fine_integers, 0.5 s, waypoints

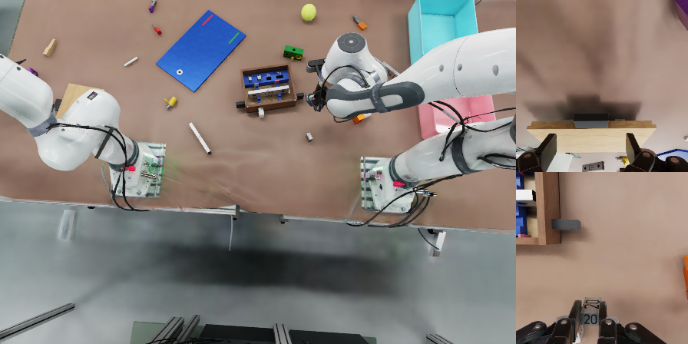R 232 -204 121, 0 1 -100, 21 -98 -1, 20. L 225 920 86, -10 -70 -71, 99 -13 0, 73. Camera -246 9 1035, 22 1 -98, 6 -100 0
23167,-20440,12139,-31176,-3252,-7,1973,22450,91997,8629,18876,16592,-7876,7346

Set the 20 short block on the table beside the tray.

22108,-22277,6558,-31290,-3022,-89,0,22424,92001,8623,18896,16573,-7894,7394
